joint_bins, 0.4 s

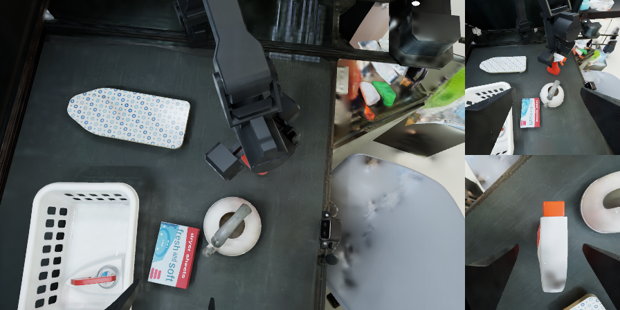R joints 5 99 75 -55 -6 -24, -157 -139 108, -17 14 -98, 67 74 -1, 86. L joints 0 73 86 -53 -1 -1, -60 107 335, -12 -76 -64, -99 15 0, 86. Camera -129 27 745, 3 -23 -97, -100 -8 -1

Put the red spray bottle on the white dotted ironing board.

128 127 127 128 130 129 137 128 128 128 128 128 128 255
